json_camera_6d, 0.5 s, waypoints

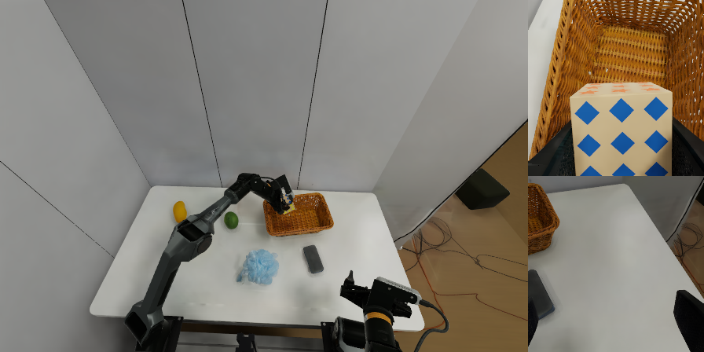R 303 299 628, 32 -27 91, 94 19 -28, 100. L 82 109 920, 59 41 69, 30 68 -66, 55. Camera 915, 0 -69 -73
{"right": {"position": [0.303, 0.299, 0.628], "rotation": [0.098, -0.945, -0.311, 0.942, 0.189, -0.279], "gripper": 0.100}, "left": {"position": [0.082, 0.109, 0.920], "rotation": [0.745, -0.604, -0.281, 0.303, 0.683, -0.664], "gripper": 0.055}}

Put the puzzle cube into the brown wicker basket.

{"right": {"position": [0.303, 0.299, 0.628], "rotation": [0.097, -0.945, -0.312, 0.942, 0.189, -0.279], "gripper": 0.100}, "left": {"position": [0.095, 0.131, 0.958], "rotation": [0.748, -0.602, -0.280, 0.302, 0.684, -0.664], "gripper": 0.014}}
